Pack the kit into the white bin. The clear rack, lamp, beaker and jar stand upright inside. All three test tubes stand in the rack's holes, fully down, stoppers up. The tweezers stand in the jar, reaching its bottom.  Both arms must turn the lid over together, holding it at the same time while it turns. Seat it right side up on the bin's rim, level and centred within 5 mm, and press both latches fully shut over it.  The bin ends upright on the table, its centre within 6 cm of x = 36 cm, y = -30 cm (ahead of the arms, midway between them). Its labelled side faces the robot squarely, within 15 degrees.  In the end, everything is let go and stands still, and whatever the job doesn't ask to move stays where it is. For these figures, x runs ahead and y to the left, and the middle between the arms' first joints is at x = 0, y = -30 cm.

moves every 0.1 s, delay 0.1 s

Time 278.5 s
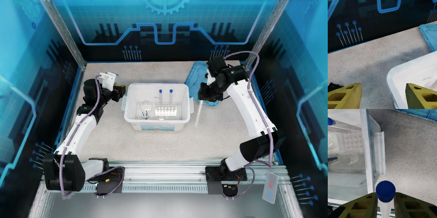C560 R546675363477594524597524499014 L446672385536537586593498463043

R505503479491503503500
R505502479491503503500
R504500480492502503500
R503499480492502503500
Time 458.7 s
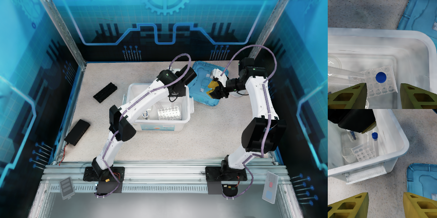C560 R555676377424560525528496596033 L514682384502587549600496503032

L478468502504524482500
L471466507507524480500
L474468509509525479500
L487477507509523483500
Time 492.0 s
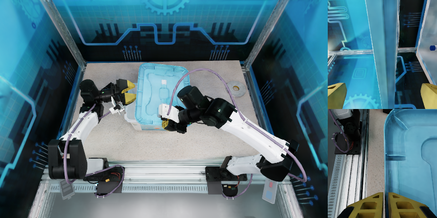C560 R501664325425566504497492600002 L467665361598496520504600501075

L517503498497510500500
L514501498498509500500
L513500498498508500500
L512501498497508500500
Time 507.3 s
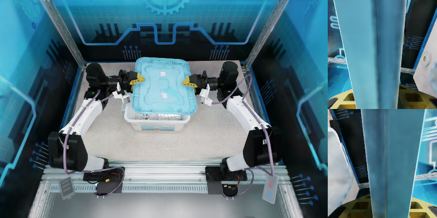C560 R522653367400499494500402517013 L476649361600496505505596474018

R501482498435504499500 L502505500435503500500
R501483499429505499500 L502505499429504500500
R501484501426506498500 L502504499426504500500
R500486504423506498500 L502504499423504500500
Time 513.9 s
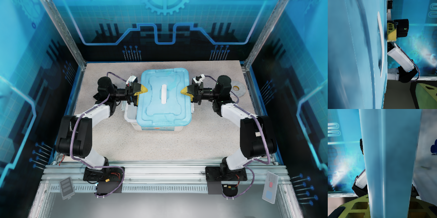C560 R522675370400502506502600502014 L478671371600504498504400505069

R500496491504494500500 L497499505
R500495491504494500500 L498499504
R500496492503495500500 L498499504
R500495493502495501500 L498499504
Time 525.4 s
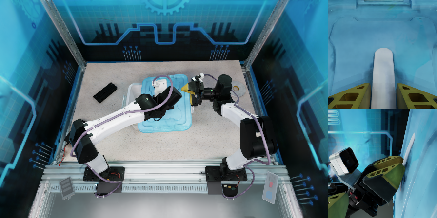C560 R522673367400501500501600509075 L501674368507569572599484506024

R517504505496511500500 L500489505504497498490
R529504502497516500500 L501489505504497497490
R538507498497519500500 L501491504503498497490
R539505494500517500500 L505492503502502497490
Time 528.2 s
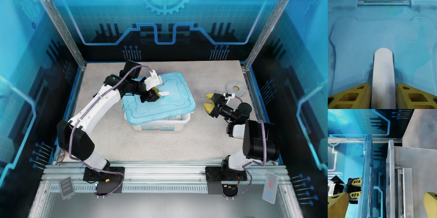C560 R554695371420500560504600505075 L494672369569568524531502405024

R500510495 L503496487500527491490
R501506497 L503497489499525491490
R500504499 L504499491497519491490
R500502499 L504501494496514491490
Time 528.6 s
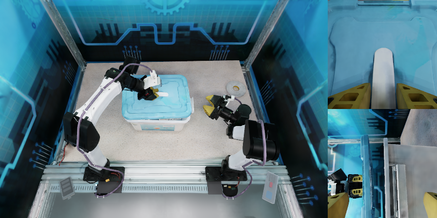C560 R554697370421502561504600503075 L492674371572568513512505401024

L505501494495509491490
R499498499 L506500497495506491490
L507495495495504490490
L508495495495504490490
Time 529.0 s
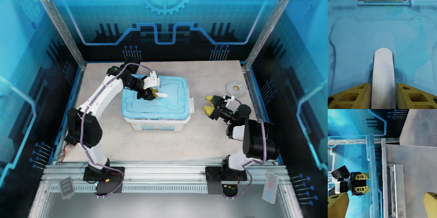C560 R555698370421502561504600502075 L492678372571569509507505400024

L508496495496503489490
L508497495496503489490
L507500492494503490490
L506503489492503491490
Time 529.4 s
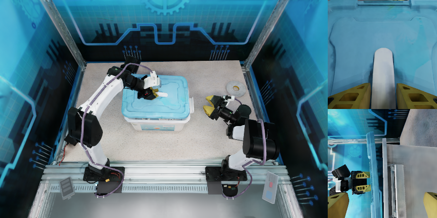C560 R555697370421502561505600503075 L492679373572569510508507401024

L505504487491503491490
L505505486490503492490
L505503486491503492490
L505502487491503492490
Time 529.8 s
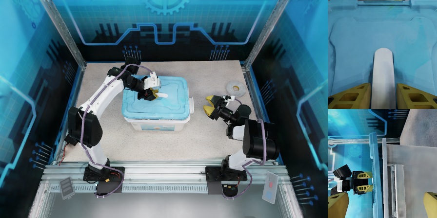C560 R555698370421502561505600503075 L492680373572569509508505400024

L505502487491503492490
L505502487492503492490
L505502487492503492490
L505502487492503492490
L504499489493503493490
L504495492495503494490
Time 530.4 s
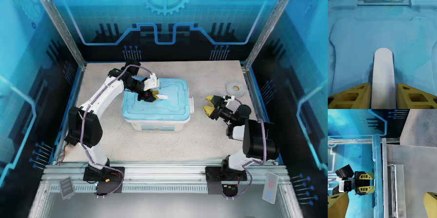C560 R555698370421502561505600503075 L492682372574567506507501400024

L504494494497502495490
L503494494498502496490
L502496496498501497490
L501497497
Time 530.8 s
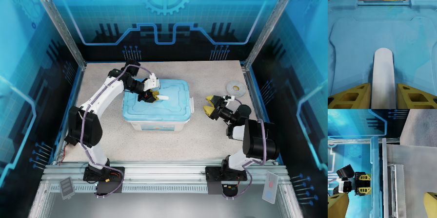C560 R555698370421502561505600503075 L492681371576565503506498400024

L500498498
hold
hold
hold
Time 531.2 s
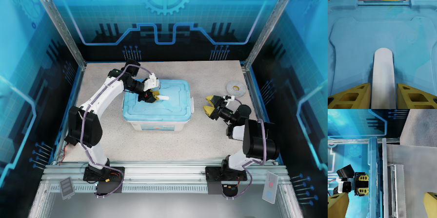C560 R555698370421502561505600503075 L493680370577564502505497400024

hold
L501500499501502499490
L503500499503503497490
L502502499503503498490
L502504501503502499490
L502502503504502499490
L502502504505502498490
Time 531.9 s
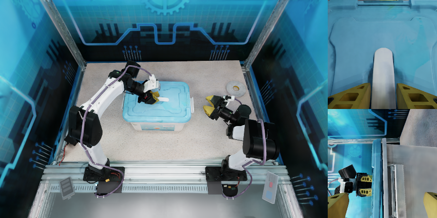C560 R555698370421502561505600503075 L493682369577564500505495400024

L502504504505502498490
L502504504505502499490
L502503504505502499490
L502503502504502499490
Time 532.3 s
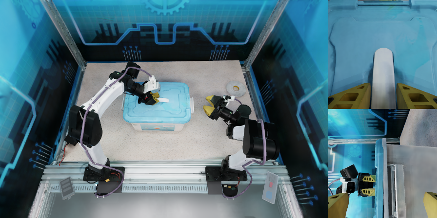C560 R555698370421502561505600503075 L493684369578563500505495400024

L502502502504502499490
L502501502503502499490
L501500501503501500490
L501500501503501500490
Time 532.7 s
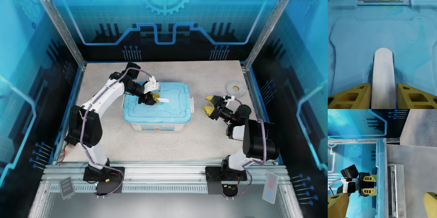C560 R555697370421502561505600503075 L493685370578563501504496400024

L501500501503501500490
hold
hold
L501498501
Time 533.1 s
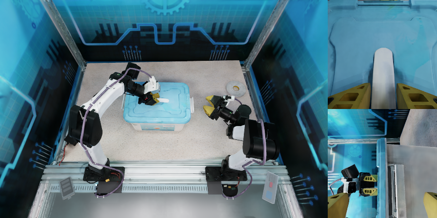C560 R554697370421502561505600503075 L493685370578563501504496400024

L501498501
L501498501
L501498501
hold
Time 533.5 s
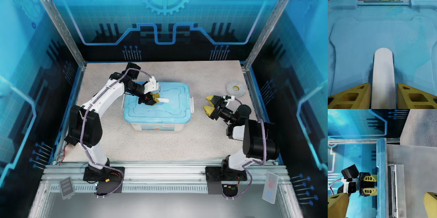C560 R554697370421502561505600503075 L493685370578563501503497400024

hold
hold
L500499502
L500499502
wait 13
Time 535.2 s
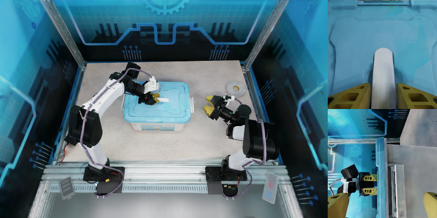C560 R554697370421502561505600503075 L493685370578563502504498400024

hold
hold
hold
R498499503502502500500 L500501500500500500517
R496498506504504500500 L500500500500500499517
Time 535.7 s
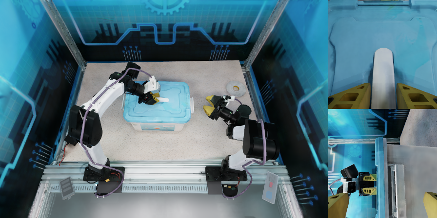C560 R555697370421502561505600503075 L493685370578563502504498400026

R494500506504504500500 L497486496495499498512
R493503505503503500500 L493473490490498497500
R493506504501503500500 L490463485485497495500
R491510503499501501500 L489462491482492490500
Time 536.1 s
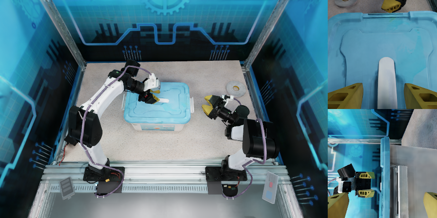C560 R553697370422500562505600507075 L493679371579561503503501400040

R487513501498500501500 L489465497481488486500
R490513500497499501500 L487468499479485483500
R493511499497499501500 L487468500480484481500
R498506501 L484476498479485480535
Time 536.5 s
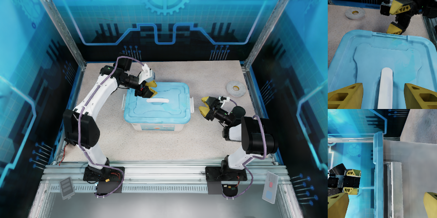C560 R549700370421501561504600505075 L489667373586551506514489402040

R498505501 L482484498478486481535
R498505501 L480489498477487481519
R498505501 L479490499477488482500
R498505501 L477491497477489482500
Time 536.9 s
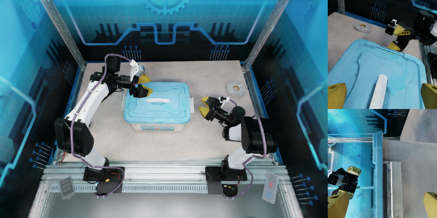C560 R549700370421501561504600504075 L482661374592536514525470408075

R498505501 L476492497478490482500
R499504501 L473496497477491483500
R500502501 L471498497477492483500
L470501498477492484500
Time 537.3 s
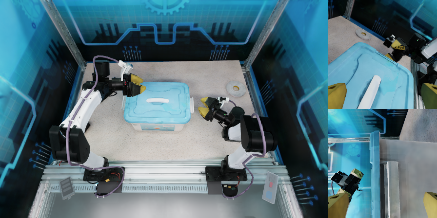C560 R549701370421501561504600503075 L473658375595524520530449419075

L469504497477492485500
L468505497478491485500
L467506497478491485500
L467509498478490486500
